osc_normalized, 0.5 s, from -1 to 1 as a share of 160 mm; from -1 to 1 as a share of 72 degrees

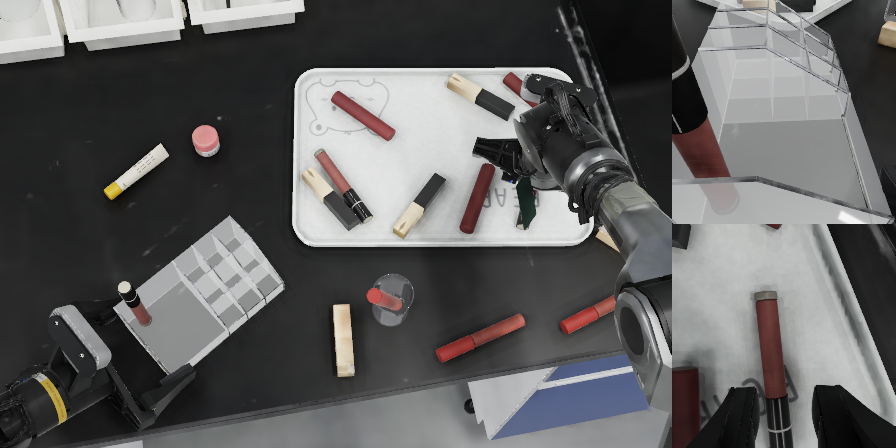R 425 -317 59, 22 -22 -95, -48 -87 9, 25. L 312 167 27, 48 -78 -41, -85 -52 1, 93. Camera 0 8 968, 41 -7 -91, -17 -99 0

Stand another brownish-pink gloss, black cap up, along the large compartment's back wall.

[-0.207, 0.106, -0.052, 0.009, -0.153, 0.052, 0.34, 0.000, 0.000, 0.000, 0.000, 0.000, 0.000, -0.69]
